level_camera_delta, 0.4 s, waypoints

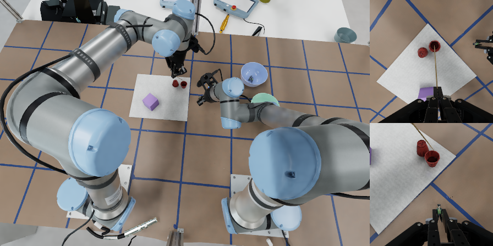R 102 834 438, -29 90 32, 76 1 65, 13. L -44 705 495, -15 98 -13, 66 0 -75, 2. Camera 883, 1 94 33, 100 -1 0

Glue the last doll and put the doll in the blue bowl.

R451467515523472524488 L500500500500500500498
